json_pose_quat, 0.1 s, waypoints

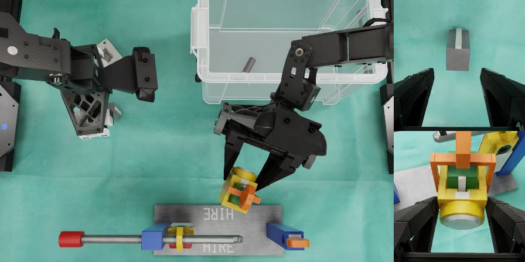R -106 -69 160, -76 35 -55, 33 93 13, 42. L 32 184 84, 0 -1 -100, -99 -13 0, 44. Camera -132 2 687, 19 1 -98, 1 -100 -1
{"right": {"position": [-0.106, -0.069, 0.160], "rotation": [0.453, -0.119, -0.873, -0.137], "gripper": 0.042}, "left": {"position": [0.032, 0.184, 0.084], "rotation": [0.003, 0.752, -0.659, 0.001], "gripper": 0.044}}

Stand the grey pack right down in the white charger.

{"right": {"position": [-0.121, -0.083, 0.109], "rotation": [0.355, -0.020, -0.934, -0.040], "gripper": 0.030}, "left": {"position": [0.031, 0.184, 0.084], "rotation": [0.003, 0.752, -0.659, 0.003]}}
